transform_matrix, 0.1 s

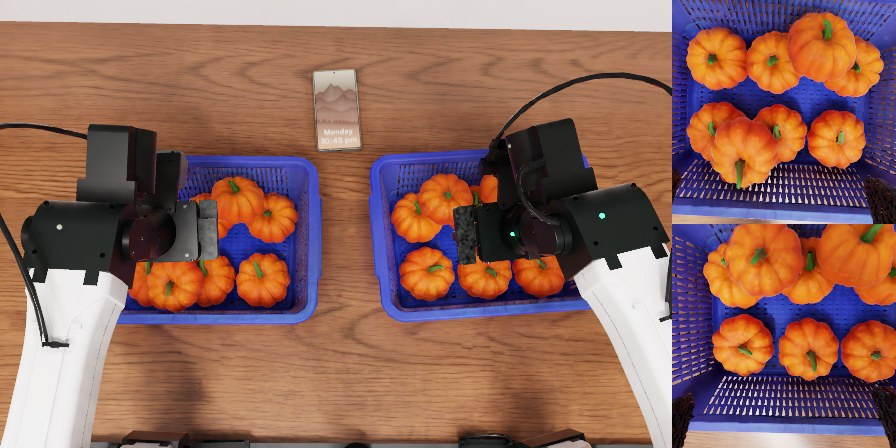R 292 -175 210, 31 7 -95, 13 -99 -3, 88. L 285 229 224, 36 -2 -93, 3 -100 4, 89. Camera 46 35 896, 35 -1 -94, 1 -100 1
right matrix: 0.941 0.134 0.311 0.292 0.119 -0.991 0.068 -0.175 0.318 -0.027 -0.948 0.210; gripper: 0.088
left matrix: 0.932 0.034 0.362 0.285 0.045 -0.999 -0.023 0.229 0.360 0.038 -0.932 0.224; gripper: 0.089

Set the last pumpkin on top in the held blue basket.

right matrix: 0.928 0.137 0.347 0.294 0.112 -0.990 0.090 -0.172 0.355 -0.044 -0.934 0.224
left matrix: 0.931 0.034 0.362 0.285 0.045 -0.999 -0.023 0.229 0.361 0.038 -0.932 0.224; gripper: 0.088
